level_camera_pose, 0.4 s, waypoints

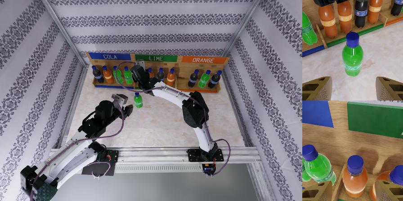R -83 650 581, -19 43 88, 98 0 21, 47. L -144 666 355, 48 45 75, 85 -1 -53, 48. Camera 848, -1 87 49, 100 1 0
R479662395481543588598500521047 L464666339548545575585499447048

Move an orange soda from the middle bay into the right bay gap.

R480664396482544588598499520048 L464666339548545576585500447048
